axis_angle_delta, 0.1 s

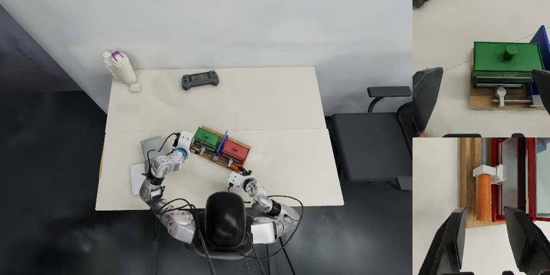R 250 -87 65, 63 31 -71, 77 -32 55, 33. L 359 125 193, 74 -32 -60, -39 -92 1, 79. Camera 36 51 1104, 34 2 -94, 3 -100 -1

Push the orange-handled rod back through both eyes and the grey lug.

right position: -1.2 -1.9 1.1; rotation: -0.43 -0.81 -0.40 0.5; gripper: 5.3
left position: 0.0 0.0 0.0; gripper: 8.0
